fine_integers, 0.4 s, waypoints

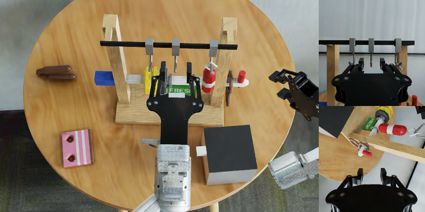R 532 -182 191, 67 47 -57, 36 47 81, 32. L 537 -2 229, 95 -3 32, -3 -100 1, 34. Camera 150 3 877, 45 3 -89, 2 -100 -2
53177,-18167,19139,9224,22359,10667,3231,53663,-165,22856,18155,-180,25285,3381

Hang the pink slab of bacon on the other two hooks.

53185,-18155,19152,9224,22361,10664,3231,51139,2857,19287,20646,51,23418,3484
